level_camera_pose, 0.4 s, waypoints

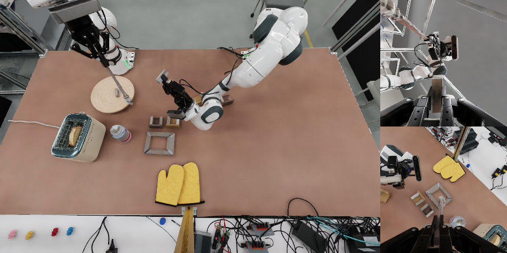R -313 422 404, 24 87 -43, -66 -17 -73, 8. L -122 525 418, -58 -74 34, 64 -67 -38, 17. Camera 931, -1 94 35, 100 1 0
R422606351524587457434483427008 L469631355442426534564433462017

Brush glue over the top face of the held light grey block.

R429597363526577441431473433000 L469631355443426535564433462000
